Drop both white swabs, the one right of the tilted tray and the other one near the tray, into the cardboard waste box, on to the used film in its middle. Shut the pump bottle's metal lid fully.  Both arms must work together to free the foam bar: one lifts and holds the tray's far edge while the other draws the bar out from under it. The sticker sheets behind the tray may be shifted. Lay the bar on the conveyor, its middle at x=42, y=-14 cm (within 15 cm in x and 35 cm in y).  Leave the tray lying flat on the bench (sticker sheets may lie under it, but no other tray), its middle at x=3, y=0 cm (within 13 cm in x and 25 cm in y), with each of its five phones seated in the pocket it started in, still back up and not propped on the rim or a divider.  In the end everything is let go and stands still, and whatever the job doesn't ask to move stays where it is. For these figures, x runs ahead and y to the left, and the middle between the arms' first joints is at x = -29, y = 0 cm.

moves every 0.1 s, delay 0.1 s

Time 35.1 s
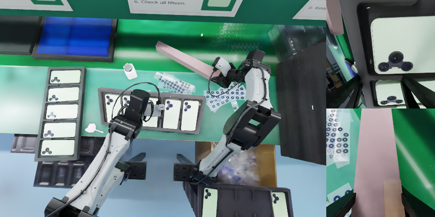C578 R564679331452579538556493583048 L476664293500581559491559420066

R491521555493528506490 L514533519475501500490
R494526540493521504490 L513536515474501500490
R497530532494514503490 L511538511474501500490
R498533525495509502490 L508537505476501500490
R498534521497506501490 L504536499477501500490
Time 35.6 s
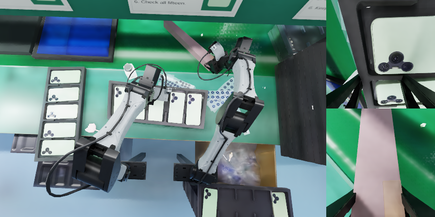C578 R561684350460579546575500566048 L482674305497595532490532406066

R498526514498504500490 L501532493479501499490
R497517510 L498529490481501499490
R497510508 L497526488482501499490
R497511507 L497527487483501498490
R497512506 L497522486486501498490
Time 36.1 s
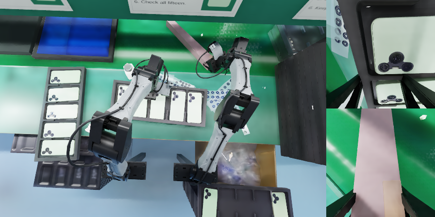C578 R561689353461580546578502562048 L483682309495599515490514402066

R497512506 L497518484489501498490
R497511503 L497516484490501498490
R497509501 L497516484490501498490
R498507500 L497516484491501498490
R499506499 L497515484491501498490
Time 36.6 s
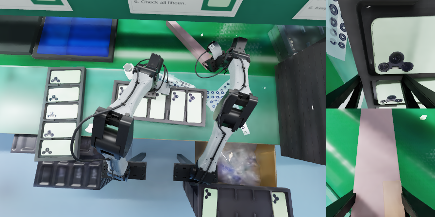C578 R561690354461579547578501562048 L483683309496599511490511401066

R499506499 L497515484491501499490
R499506499 L497514484492501500490
R499506499 L498513485493501500490
R499505499 L498513486494500501490
R499505499 L498513486494500501490
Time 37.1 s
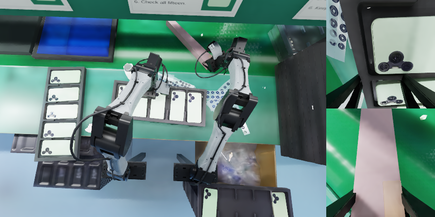C578 R561690354461579547578501562048 L483684309499599510490510401066

R499505499 L498512486494500501490
R499505499 L498512486494500501490
R499505499499500500531 L499507493497500501490
R499505499499500500531 L500502500500500500490
R499505499499500500524 L500502500500500500517
R502497499 L499502498499500501517
